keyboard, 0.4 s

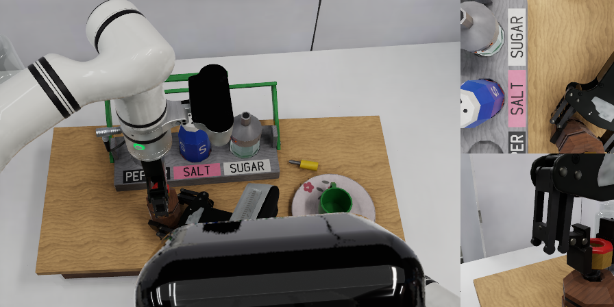R -100 830 368, -86 34 38, 41 0 91, 46. L -101 749 368, 0 100 0, 13 0 -99, 24. Camera 971, 0 87 50, 100 0 0

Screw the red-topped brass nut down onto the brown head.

R> x45 L> f1 w1 e50 x24
